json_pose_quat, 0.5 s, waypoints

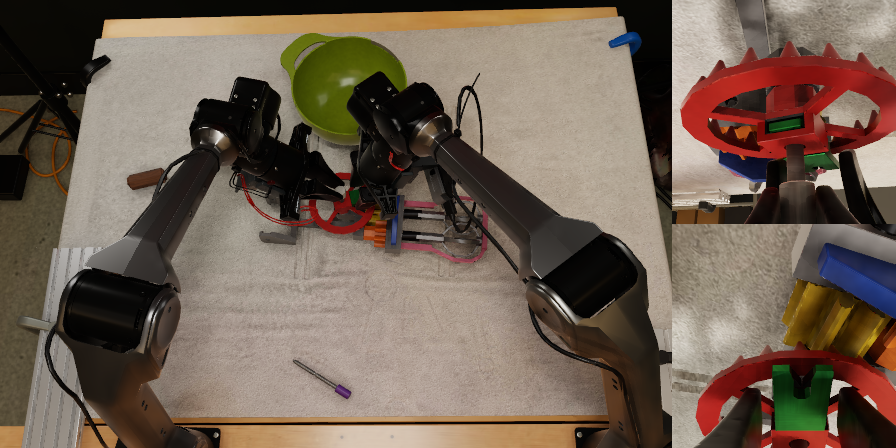R 371 41 75, -7 34 -94, -98 -22 -1, 32. L 366 80 101, -8 -70 -71, 99 -11 -1, 14. Camera -33 17 968, 37 6 -93, 0 -100 -7
{"right": {"position": [0.371, 0.041, 0.075], "rotation": [0.115, -0.769, 0.614, 0.136], "gripper": 0.032}, "left": {"position": [0.366, 0.080, 0.101], "rotation": [0.252, 0.687, 0.619, -0.284], "gripper": 0.014}}

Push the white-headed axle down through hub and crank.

{"right": {"position": [0.371, 0.041, 0.074], "rotation": [0.114, -0.769, 0.614, 0.136], "gripper": 0.031}, "left": {"position": [0.365, 0.080, 0.100], "rotation": [0.254, 0.686, 0.621, -0.283], "gripper": 0.000}}
